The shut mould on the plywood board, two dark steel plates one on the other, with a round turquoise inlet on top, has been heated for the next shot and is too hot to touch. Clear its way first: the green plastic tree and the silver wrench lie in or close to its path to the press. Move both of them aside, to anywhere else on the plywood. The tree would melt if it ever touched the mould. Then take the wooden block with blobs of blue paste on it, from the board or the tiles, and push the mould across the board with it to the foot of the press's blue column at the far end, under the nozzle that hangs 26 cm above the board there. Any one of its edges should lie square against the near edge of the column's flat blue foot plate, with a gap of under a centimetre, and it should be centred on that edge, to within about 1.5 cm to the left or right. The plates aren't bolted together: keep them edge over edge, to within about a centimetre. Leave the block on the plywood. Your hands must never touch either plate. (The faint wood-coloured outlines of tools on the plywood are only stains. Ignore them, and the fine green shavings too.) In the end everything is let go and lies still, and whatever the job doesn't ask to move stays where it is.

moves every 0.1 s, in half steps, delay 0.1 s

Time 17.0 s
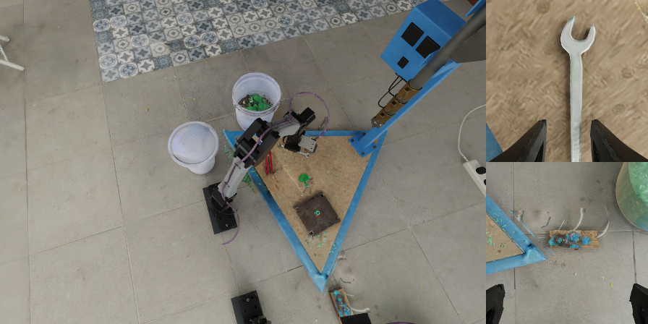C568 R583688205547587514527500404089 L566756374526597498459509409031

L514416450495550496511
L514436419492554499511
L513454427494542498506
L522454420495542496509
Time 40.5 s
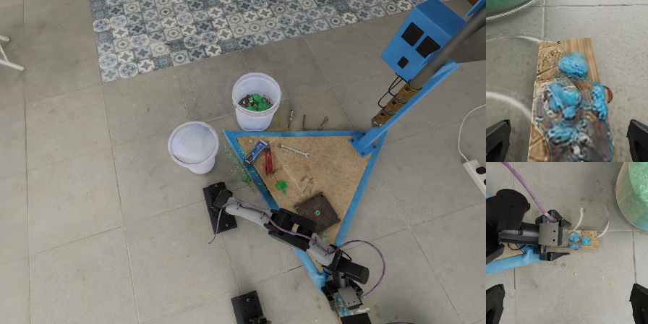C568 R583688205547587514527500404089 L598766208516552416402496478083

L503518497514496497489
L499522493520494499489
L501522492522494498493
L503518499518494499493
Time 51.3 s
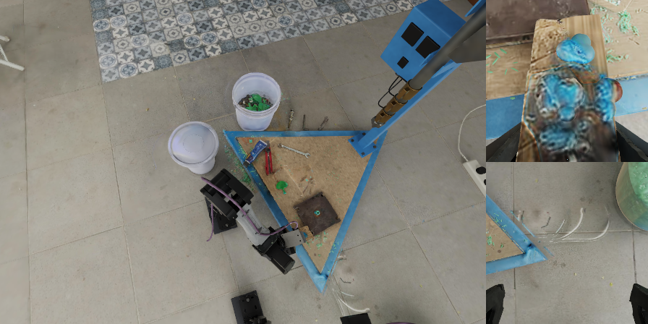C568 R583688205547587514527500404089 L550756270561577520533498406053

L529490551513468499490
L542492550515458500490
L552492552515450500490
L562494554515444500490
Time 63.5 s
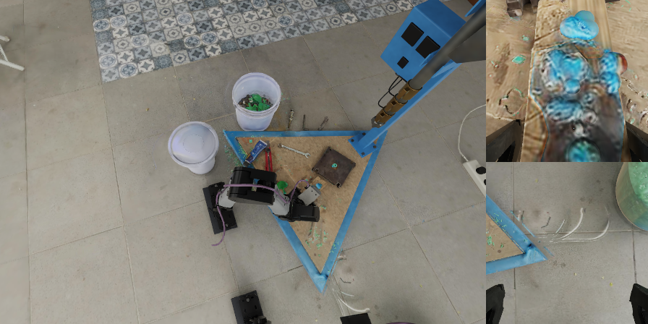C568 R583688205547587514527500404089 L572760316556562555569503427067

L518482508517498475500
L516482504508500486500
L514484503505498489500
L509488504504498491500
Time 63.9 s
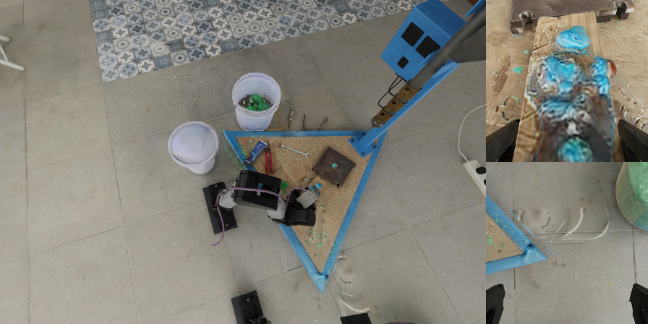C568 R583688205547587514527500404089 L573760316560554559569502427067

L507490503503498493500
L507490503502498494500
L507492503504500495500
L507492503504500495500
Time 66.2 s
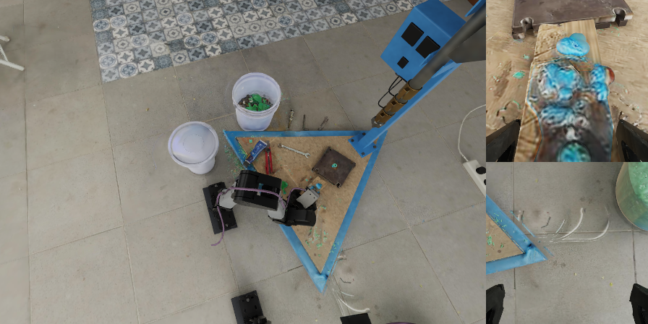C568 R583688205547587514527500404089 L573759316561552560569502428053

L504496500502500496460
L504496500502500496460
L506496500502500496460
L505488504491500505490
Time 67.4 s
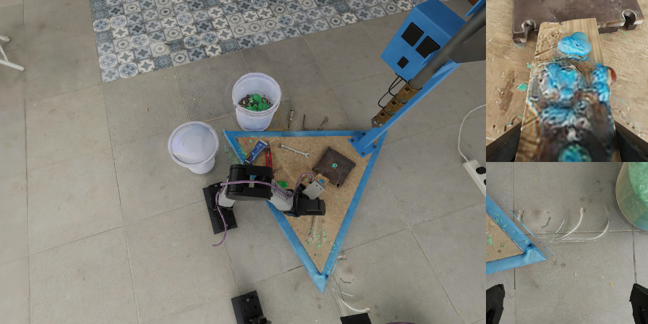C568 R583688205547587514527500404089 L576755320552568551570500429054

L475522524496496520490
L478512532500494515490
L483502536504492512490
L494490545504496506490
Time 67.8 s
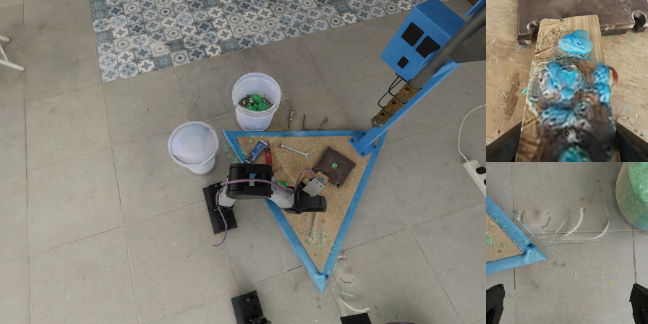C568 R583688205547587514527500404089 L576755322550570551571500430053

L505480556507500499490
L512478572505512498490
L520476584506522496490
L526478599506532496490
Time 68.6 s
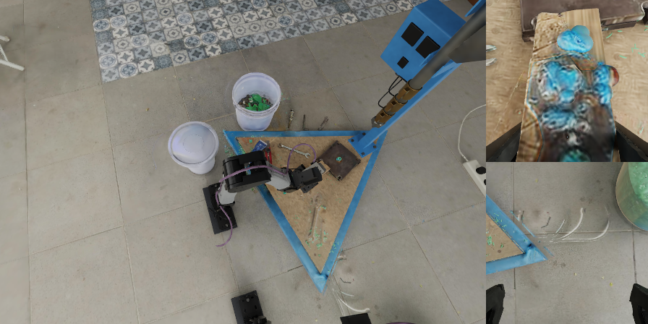C568 R583688205547587514527500404089 L576755339555574538555502416053

L526482589507528494490
L530480590507524494490
L554472557503520488490
L574464526501516483490
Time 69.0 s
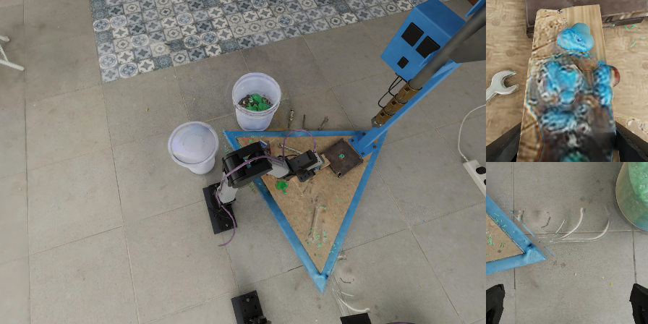C568 R583688205547587514527500404089 L577756348559576529543501410053

L577462517501510481490
L575464518501508481490
L565458516503506482490
L561452514505506478490
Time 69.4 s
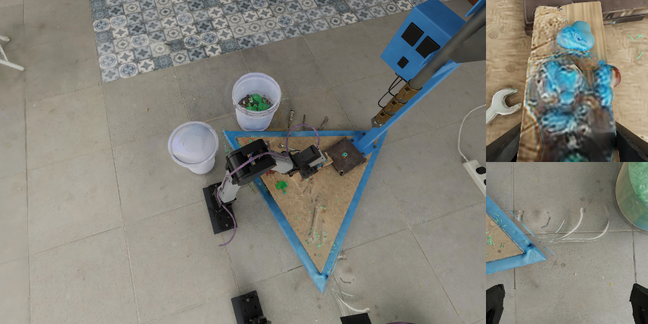C568 R583688205547587514527500404089 L580756351557578526541500409053

L539466499501508481490
L524478488500510485490
L521480485499510487490
L509488478496510490490
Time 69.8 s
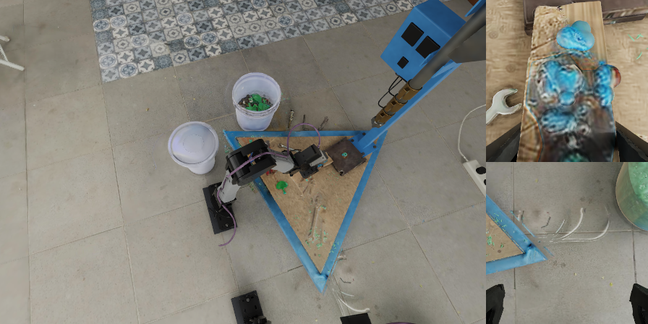C568 R583688205547587514527500404089 L580756351557578526541500409053

L499492471494512493490
L492496466493512495490
L487498464492512499490
L487500464491512501490
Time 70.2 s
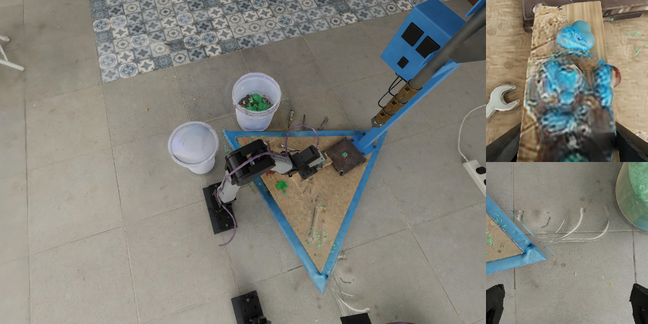C568 R583688205547587514527500404089 L579756350558577525541499409053

L486498471494510498490
L484496472495510496490
L480494475498508495490
L481492479498506495490
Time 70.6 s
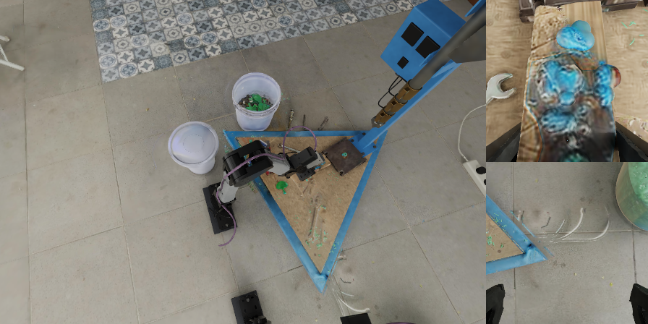C568 R583688205547587514527500404089 L576756348559577524540498408053

L485490483499506493490
L493488486498506495490
L500488489498506495490
L505488489498506495490
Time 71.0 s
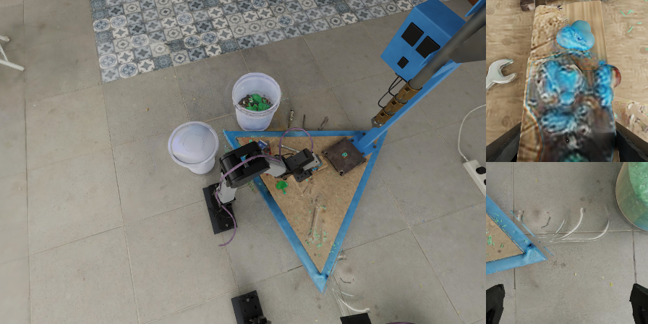C568 R583688205547587514527500404089 L574757347559577525540498408053

L505488489498506495490
L505488489498506495490
L504488491498506495490
L504488491498506495490
L504488491498506495490
L506488490500506496490
L505488489500506496490
L506488492500506496490
L506488492498506495490
L506488492498506495490
L506488492498506495490
L502504494506502485490
L496522498514500476490
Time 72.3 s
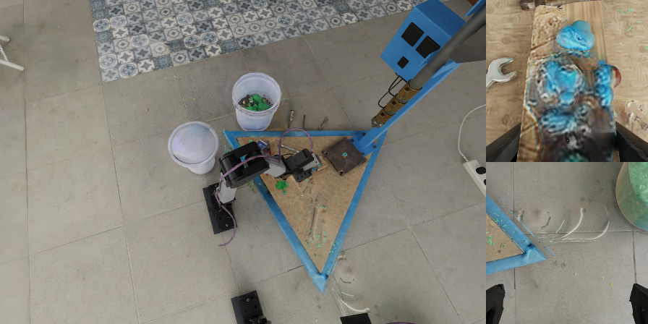C568 R583688205547587514527500404089 L573757346560576525540498408053

L500518500514500477526
L506510502508500486526
L511502505505500493523
L518490509506500492500
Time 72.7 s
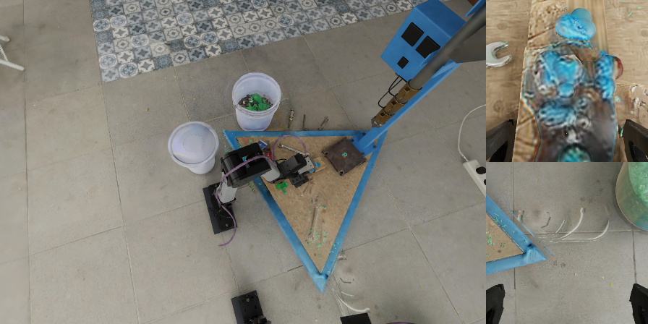C568 R583688205547587514527500404089 L571760345565571527539499408078

L516490509506500492500
L514494508505500493500
L512494507505500493500
L510472506504500495500
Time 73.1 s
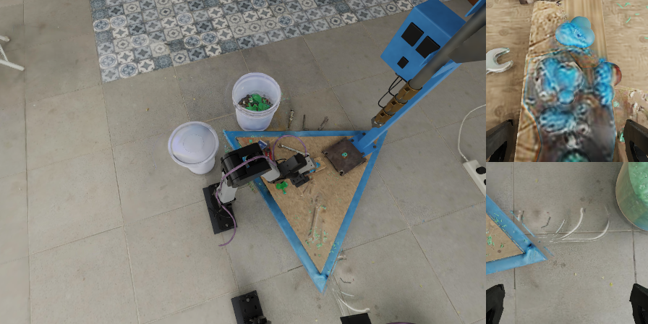C568 R583688205547587514527500404089 L572760345566570527539499408078

L511446505
L510404506
L516364509505500493500
L509356504506500492500
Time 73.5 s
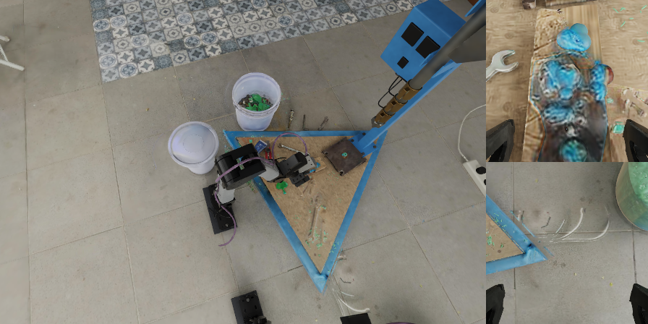C568 R583688205547587514527500404089 L571753345565571527539499408078

L490376494
L474440485
L472486484499500508500
L480508492500498506500
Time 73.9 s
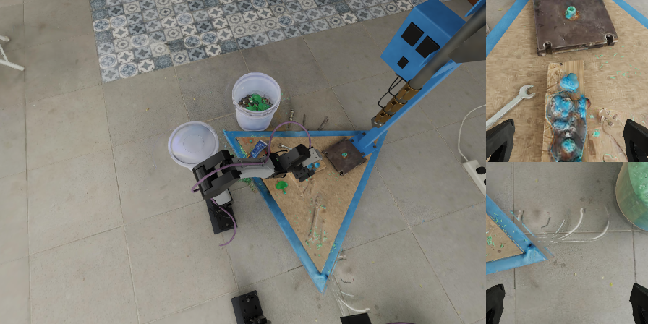C568 R583688205547587514527500404089 L570735344569567528538499408078

L483510493
L484504496
L490496498
L494492500502498494500
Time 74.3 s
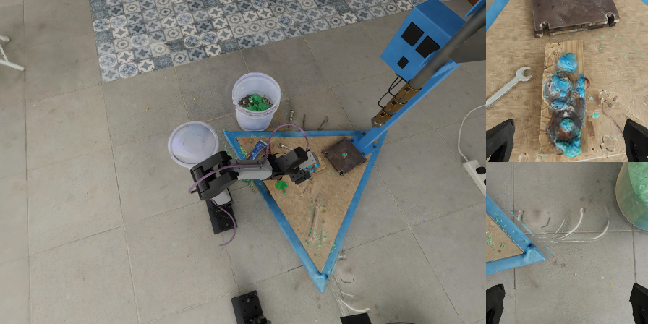C568 R583688205547587514527500404089 L566739342566571527538500408078

L498490499502498494500
L502488501503498493500
L505484504503498493500
L508484506503498493500
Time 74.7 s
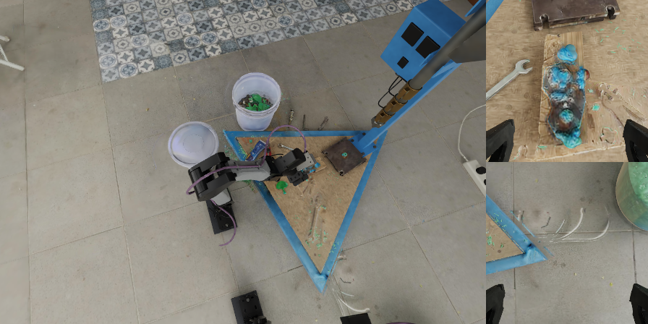C568 R583688205547587514527500404089 L565740341565571527538500408078

L510482506503498493500
L510482506503498493500
L510482506503498493500
L510482506503498493500
L510482506503498493500
L510482506503498493500
L510482506503498493500
L508486506503498493500
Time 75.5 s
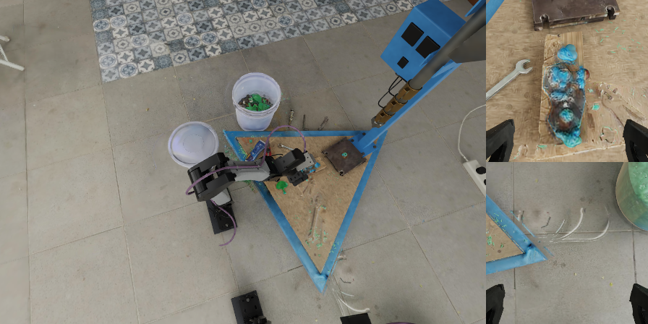C568 R583688205547587514527500404089 L565739341566570527538500408078

L507490505
L506494502
hold
hold
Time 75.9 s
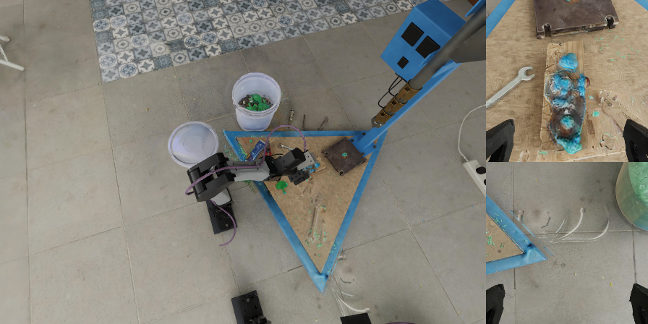C568 R583688205547587514527500404089 L566738342567568528539500408078

hold
hold
hold
hold
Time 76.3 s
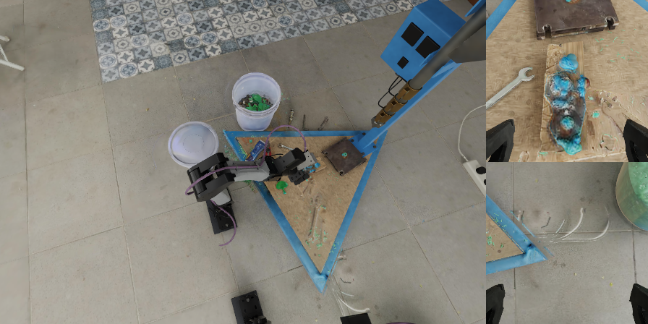C568 R583688205547587514527500404089 L566738342568568528539500408078

hold
hold
hold
hold
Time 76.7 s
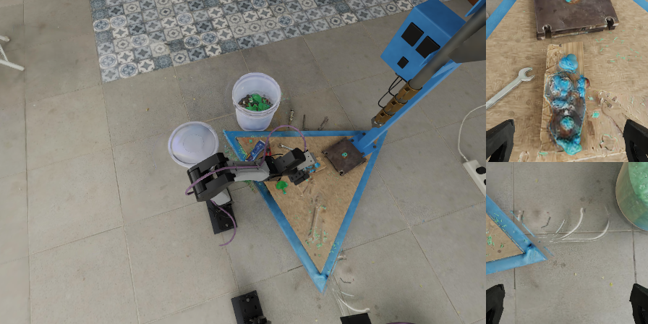C568 R583688205547587514527500404089 L566738342568568528539500408078

hold
hold
hold
hold
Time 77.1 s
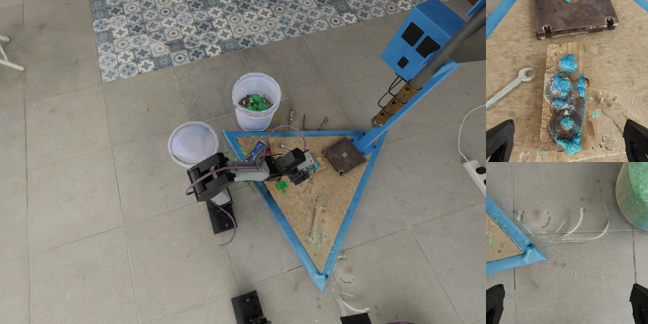C568 R583688205547587514527500404089 L566738342568568528539500408078

done
